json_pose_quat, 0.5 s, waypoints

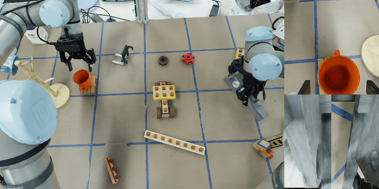R 477 -455 44, -41 -21 -89, 46 -89 0, 48. L 623 283 112, -49 6 -87, 8 100 3, 87. Camera 177 -20 802, 42 4 -91, -2 -100 -5
{"right": {"position": [0.477, -0.455, 0.044], "rotation": [0.055, 0.944, 0.231, -0.228], "gripper": 0.048}, "left": {"position": [0.623, 0.283, 0.112], "rotation": [0.255, -0.038, -0.966, -0.023], "gripper": 0.087}}

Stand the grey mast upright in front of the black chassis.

{"right": {"position": [0.477, -0.454, 0.053], "gripper": 0.007}, "left": {"gripper": 0.088}}
